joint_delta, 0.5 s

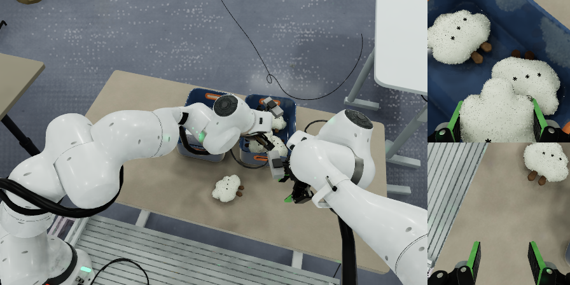R joints 31 -26 -13 -145 15 117 -100, 351 -228 150, -14 31 -94, 91 41 0, 64. L joints -51 30 10 -100 -9 161 4, 581 -127 65, 40 -34 -85, -63 -78 1, 78. Camera -109 -130 1016, 54 15 -83, 27 -96 0

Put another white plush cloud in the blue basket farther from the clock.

R501500499500500501501499 L503500498503500499501460
